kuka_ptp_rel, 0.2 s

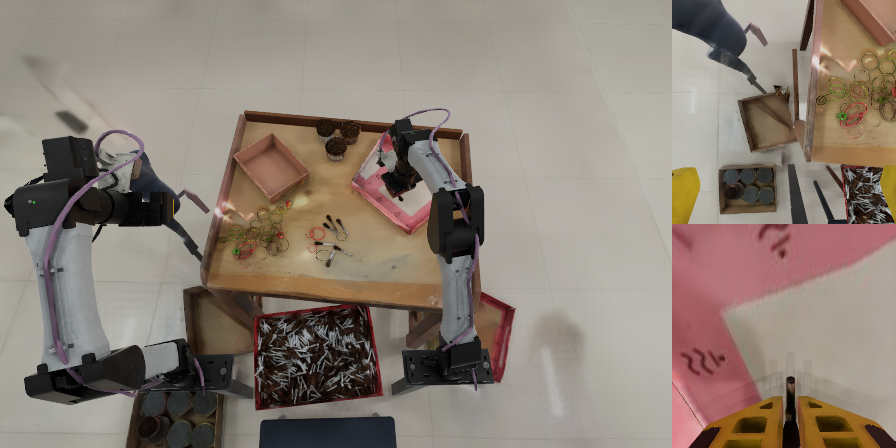R joints 10 137 118 -66 0 -18, 476 -229 32, 7 1 -100, 47 -88 2, 7. L joints 12 76 98 -84 7 10, 272 346 306, 47 -3 -88, -1 -100 2, 94. Camera -107 -20 970, 46 -3 -89, -2 -100 2

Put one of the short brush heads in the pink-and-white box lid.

R: PTP_REL {A1 0.00, A2 0.06, A3 -0.03, A4 -0.01, A5 0.00, A6 -0.01}
R: GRIP(0.0)
